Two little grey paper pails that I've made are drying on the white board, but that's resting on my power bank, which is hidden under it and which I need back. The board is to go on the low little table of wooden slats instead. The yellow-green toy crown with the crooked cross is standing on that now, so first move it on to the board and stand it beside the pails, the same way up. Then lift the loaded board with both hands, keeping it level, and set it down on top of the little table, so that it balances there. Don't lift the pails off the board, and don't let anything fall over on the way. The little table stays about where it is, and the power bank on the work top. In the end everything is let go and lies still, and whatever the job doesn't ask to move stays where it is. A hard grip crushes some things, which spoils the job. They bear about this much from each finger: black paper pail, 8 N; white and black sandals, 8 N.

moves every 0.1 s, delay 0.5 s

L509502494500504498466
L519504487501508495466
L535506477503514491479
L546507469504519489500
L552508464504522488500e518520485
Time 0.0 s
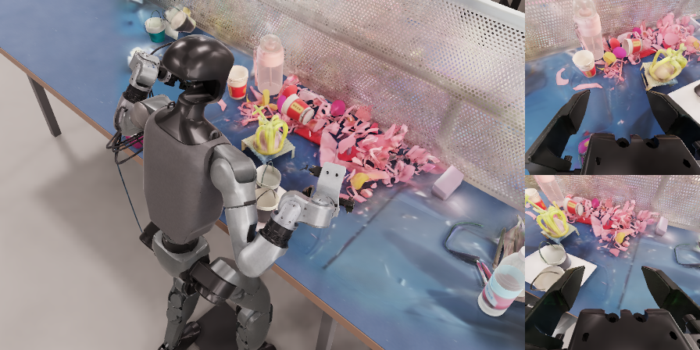C549 R539733437528559576593503463082e495729391 L453734545575558532540499408082e408735504

L553508462505524488500e516517483
L552507462504524488500
L549506465504522488500
L538505473503516491500
L528504479503512493500
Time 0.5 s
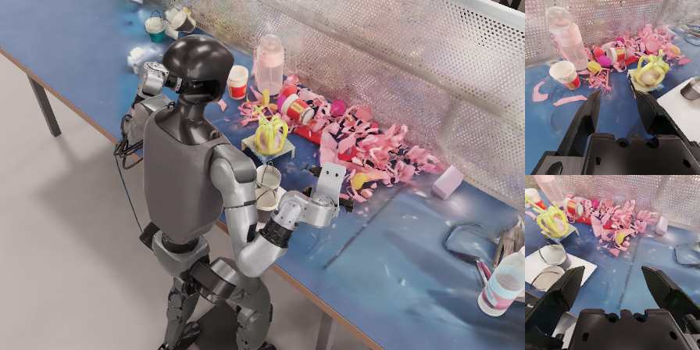C549 R539733437528559576593503463082e495729391 L465737537586547520525496403048e414741500

L515501488502507496500
L507499494501504498500
L503499498
L502499498
L501499498
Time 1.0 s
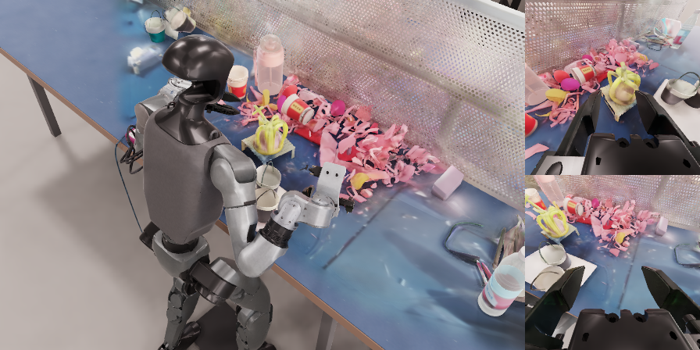C549 R539733437528559576593503463082e495729391 L484741523595532495496497400048e421748494

L501498498
L501498498
L501499499
hold
hold
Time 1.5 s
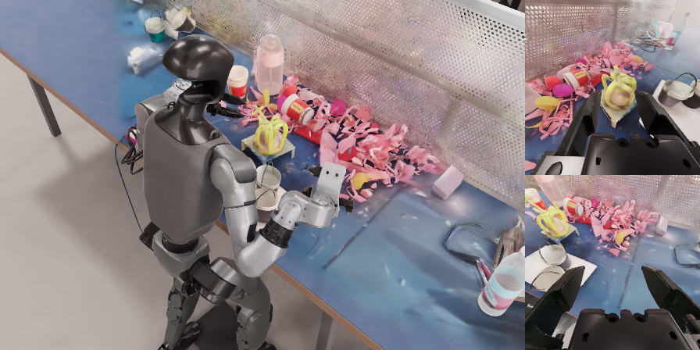C549 R539733437528559576593503463082e495729391 L487741522595530491492498400048e422748493

hold
L509502499
L517505499
L525509499
L529513500
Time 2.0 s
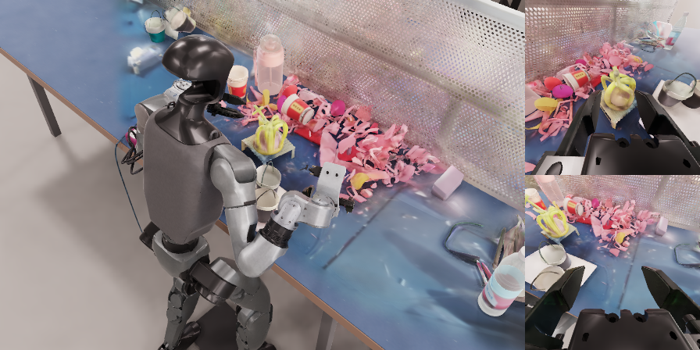C549 R539733437528559576593503463082e495729391 L487741521595530491491498400048e422748493

L526512499
L520510499
L511507499
L505504500
L501502500
hold
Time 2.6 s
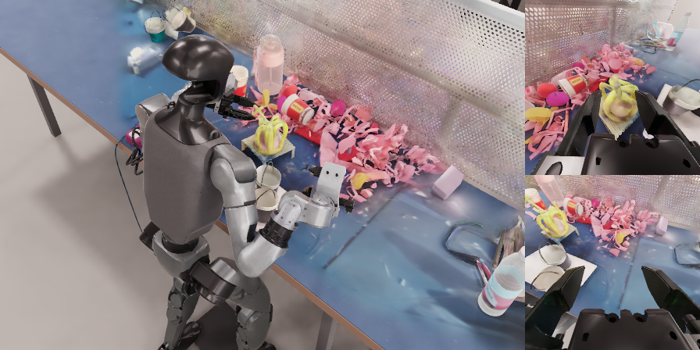C549 R539733437528559576593503463082e495729391 L496743520595529491491499400048e427749494

hold
L501501500500500500460
L501501500500500500460
L500501500500500500467
L500500500500500500487
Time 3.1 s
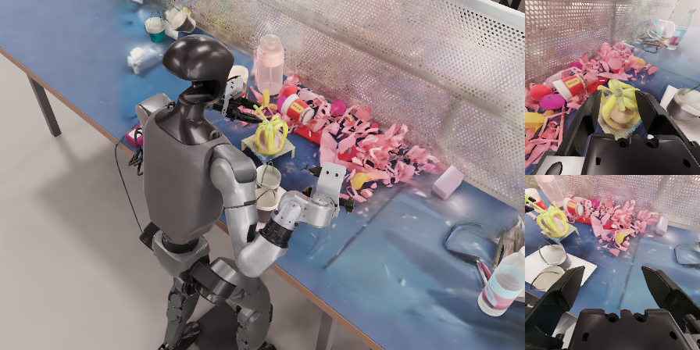C549 R539733437528559576593503463082e495729391 L500745520595530491490499400048e429750494

L500500500500500500490
L500500501500500500491
L500500501500500500491
hold
hold
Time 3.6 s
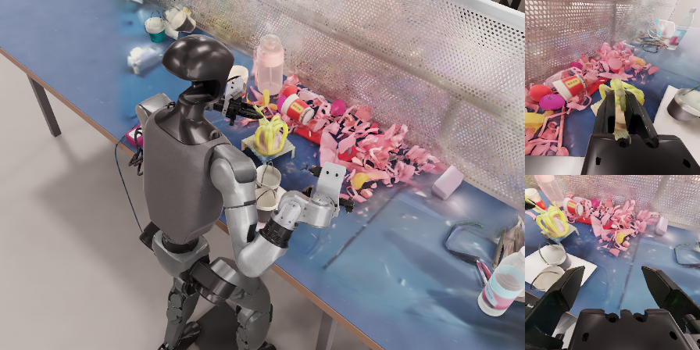C549 R539733437528559576593503463082e495729391 L500745520595530491491499400011e429750494

hold
hold
L498491499500503500491
L495483498500507500491
L485483486500519500491
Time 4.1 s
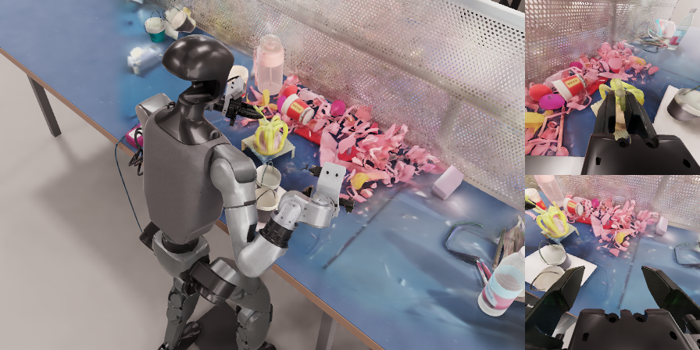C549 R539733437528559576593503463082e495729391 L500745520595530491491499400010e429749495

L477487473499530500491
L471494464499536500491
L469498461498538499491
L469501456498536499491e476489505
L471502454498532499491e476489503
L475502452498527499491
L480500454498523498491
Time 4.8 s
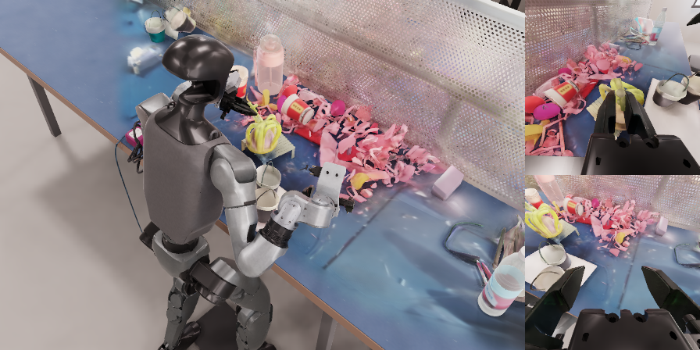C549 R539733437528559576593503463082e495729391 L495740516590532469467501406010e426746500

L485500464499517498491
L488500474499512499491e486492501
L493500485499507499491e488491503
L497498492499504499491
L500497496
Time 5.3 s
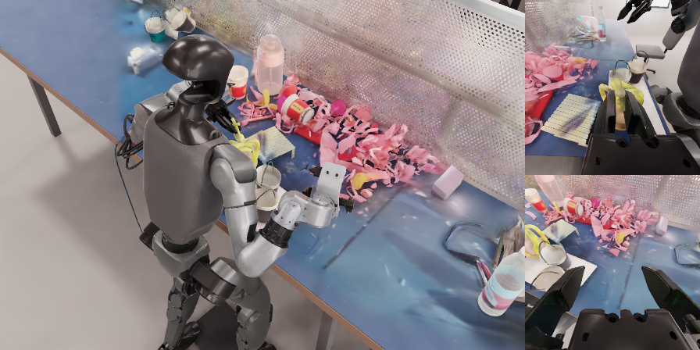C549 R539733437528559576593503463082e495729391 L482742497565531431428499431010e417742502

L499498498
L499499499
L499499499
hold
hold
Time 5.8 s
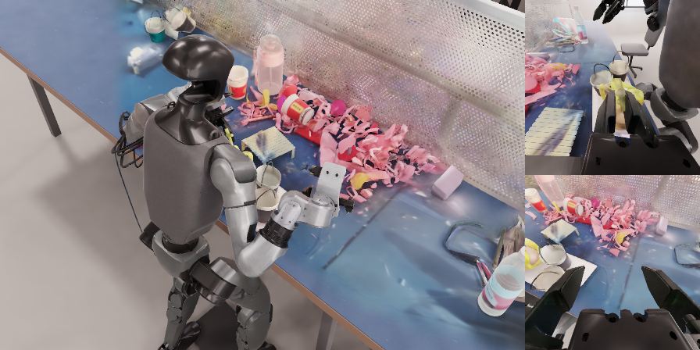C549 R539733437528559576593503463082e495729391 L479742489555531423419500442010e414740502

hold
hold
hold
L499502492
L498503485
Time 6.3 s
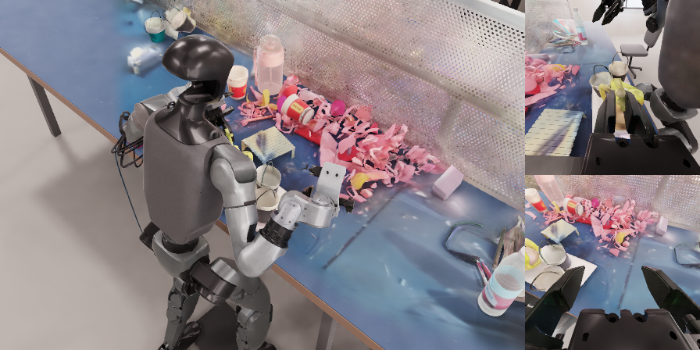C549 R539733437528559576593503463082e495729391 L479742488555530422418500442010e413740501

L498506478
L499510477e485494493
L500513484e486492497
L500513490
L502506495
L501505499
L501503501
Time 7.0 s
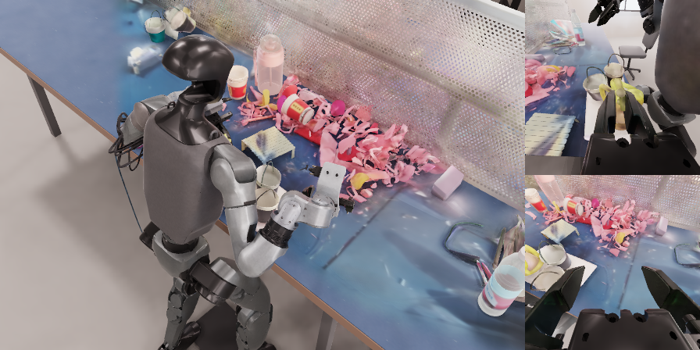C549 R539733437528559576593503463082e495729391 L478743483555529422418499442010e411740499

L500502501
hold
hold
hold
hold
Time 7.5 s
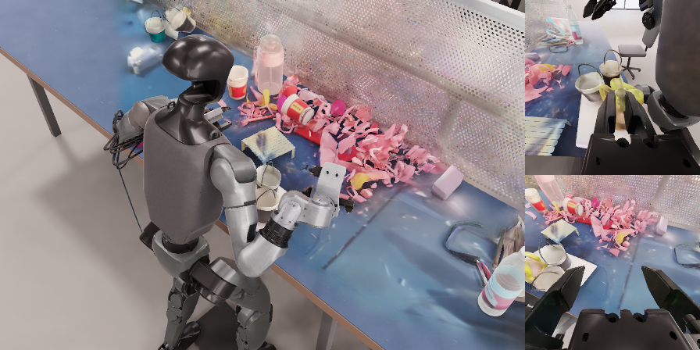C549 R539733437528559576593503463082e495729391 L477746479555529421418500443010e408739498

hold
hold
R500500500500500500460 L501501500500499500534
R500500500500500500460 L501500500500499500534
R500500500500500500463 L500500500500500500525
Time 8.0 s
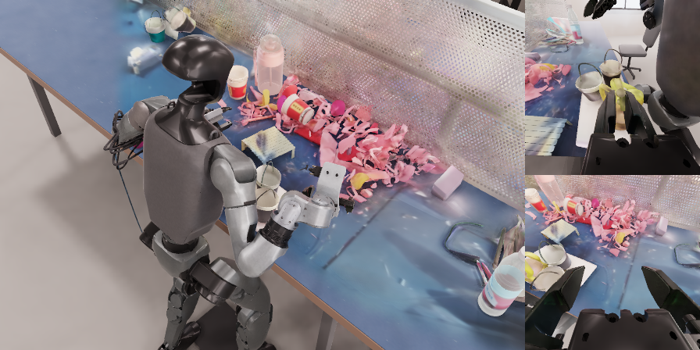C549 R539733437528559576593503463082e495729391 L477747480555529422418500442010e408739498

R500500500500500500482 L500500500500500500506
R500500500500500500493
hold
hold
hold
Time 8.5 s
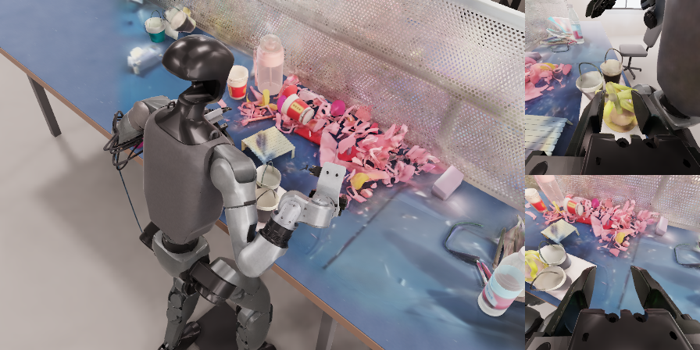C549 R539733437528559576593503463043e495729391 L478747480556529422419500442040e408739498

R502505501495497493500 L495497508
R504511503491494486500 L490494516
R508520506481488473500 L484494528506502500500
R510526508475483463500e475495491 L482492535511504499500e491477520
R512530511470479457500e474491489 L487501534526509498500e495473526
R511530514470477454500 L495508528537514496500
R509531515472474454500 L500515525545517495500
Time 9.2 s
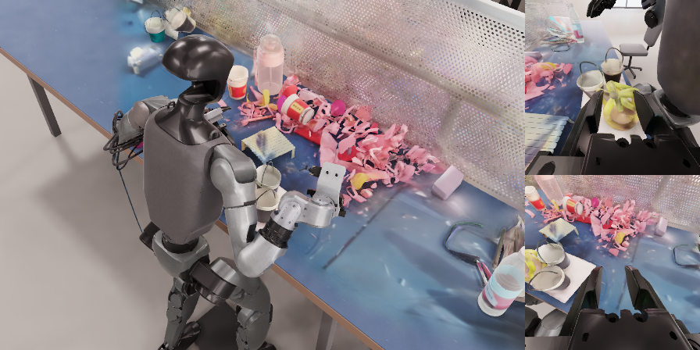C549 R539734437529560575593499464031e494729391 L477747481556530423419500442043e408738499

R505533514472472455500 L498520524547517497500
R494534515477464459500 L498521521548518494500e497477513
R485534514480459462500 L500521519547520491500e495478509
R471532511486452472500 L501521510541525485500
R462530509491449480500 L504521502535529480500
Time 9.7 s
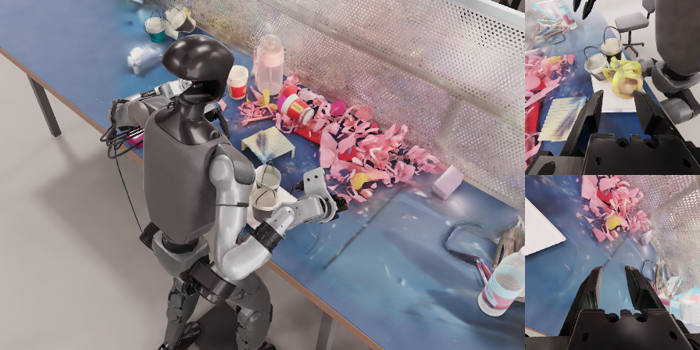C549 R545746439550565558580440498031e485727388 L472747494547554430413520456043e406729507

R453526504496447492500 L504523495530532477500
R450523501498448499500 L504523493527533476500
R452518499499453504500 L502522492523531478500
R456516497500459505500 L500521493521528481500
R466512496500471505500 L498516495515521487500
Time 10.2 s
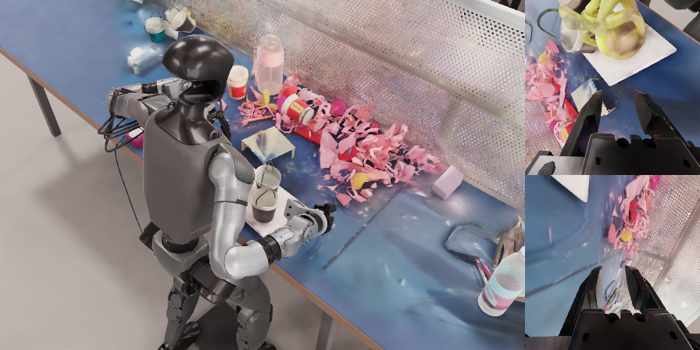C549 R542760444549552570519416550031e485722385 L472757502543583466412548506043e405724510

R474510495499479504500 L497513497512515492500
R486505497499489503500 L497507500506508496500
R494502498500495501500 L499503501503503499500
R498500499
hold
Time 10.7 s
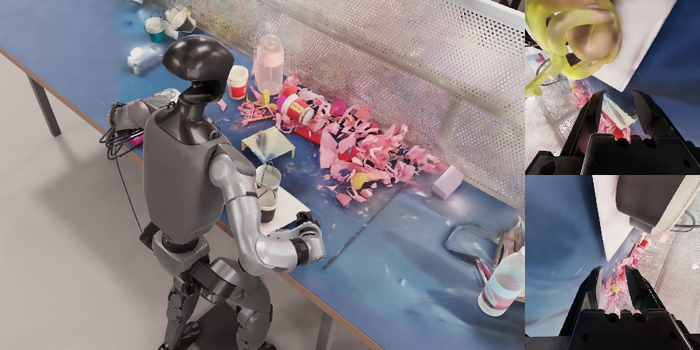C549 R523768446493553585476417550031e498716385 L474765498559576472448562558043e405733503

hold
hold
hold
hold
hold
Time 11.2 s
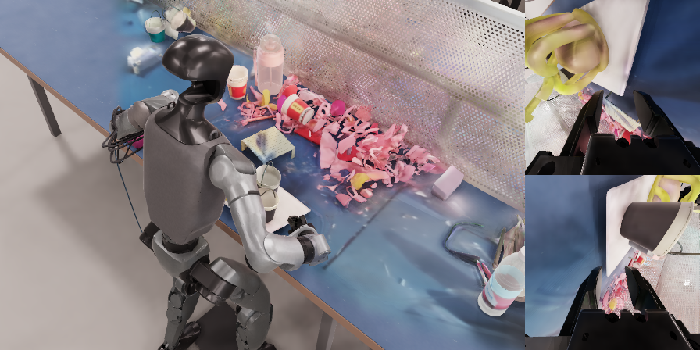C549 R518770445480553582471416547031e501716387 L473768497560575472457560568043e406736501

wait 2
R499506508500500501500 L503506499497501500500
R499513515 L507512498493502499500
R496517519499500502500 L511519496493502500500
R492517517497500502500 L511523493495501501500
R489513514497500501500 L510521492
